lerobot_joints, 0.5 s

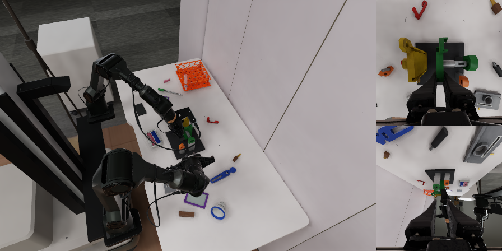R joints -12 95 -49 63 63 47, 313 -189 167, 21 78 -60, -98 17 -12, 22. L joints -51 121 -87 22 52 -64, 335 -3 92, 32 4 -95, 3 -100 -3, 12. Camera 134 -627 959, 22 58 -78, 93 -36 0
{"right_j1.pos": -12.2, "right_j2.pos": 95.1, "right_j3.pos": -48.9, "right_j4.pos": 62.7, "right_j5.pos": 62.9, "right_j6.pos": 46.8, "right_grip.pos": 22, "left_j1.pos": -51.5, "left_j2.pos": 120.5, "left_j3.pos": -87.1, "left_j4.pos": 22.4, "left_j5.pos": 52.4, "left_j6.pos": -64.4, "left_grip.pos": 12}

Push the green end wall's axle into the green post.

{"right_j1.pos": -12.2, "right_j2.pos": 95.1, "right_j3.pos": -48.9, "right_j4.pos": 62.7, "right_j5.pos": 62.9, "right_j6.pos": 46.8, "right_grip.pos": 22, "left_j1.pos": -52.2, "left_j2.pos": 121.8, "left_j3.pos": -89.8, "left_j4.pos": 21.9, "left_j5.pos": 53.4, "left_j6.pos": -64.5, "left_grip.pos": 0}
